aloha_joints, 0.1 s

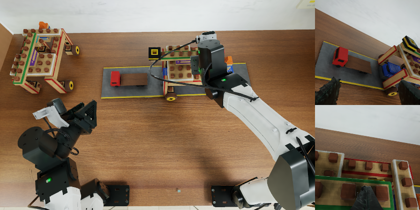R joints 21 97 71 -8 22 2, 478 -123 214, 85 -6 -52, 4 -98 18, 0. L joints 27 37 26 -8 42 -21, 272 264 236, 93 -27 -25, -9 -83 55, 60. Camera 60 36 785, 36 1 -93, 0 -100 -1
[0.471, 0.648, 0.445, -0.140, 0.731, -0.373, 0.64, 0.375, 1.690, 1.234, -0.136, 0.384, 0.043, 0.00]

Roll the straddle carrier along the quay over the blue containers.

[0.471, 0.648, 0.445, -0.140, 0.731, -0.373, 0.64, 0.397, 1.700, 1.291, -0.151, 0.429, 0.001, 0.00]
